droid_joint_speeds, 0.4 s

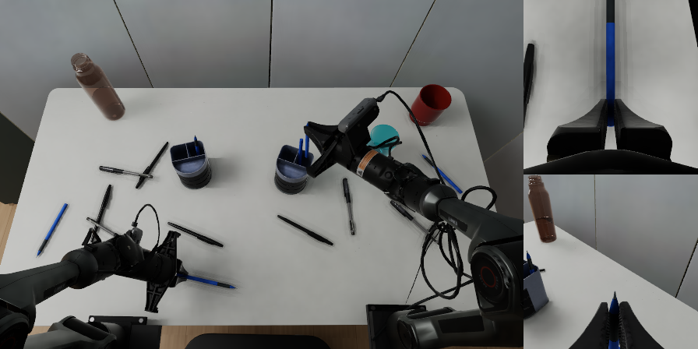R joints 11 95 -37 -50 -45 27, 385 -124 224, 71 65 -28, 68 -73 2, 6. L joints -21 86 -16 -47 25 -56, 129 169 37, -3 -32 -95, -97 25 -6, 6. Camera 11 -8 863, 40 -1 -92, -3 -100 0

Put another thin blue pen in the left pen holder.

[-0.04, 0.40, 0.12, 0.23, -0.39, -0.44, 1.00, 0.02, -0.20, 0.03, 0.00, -0.16, 0.26, 1.00]
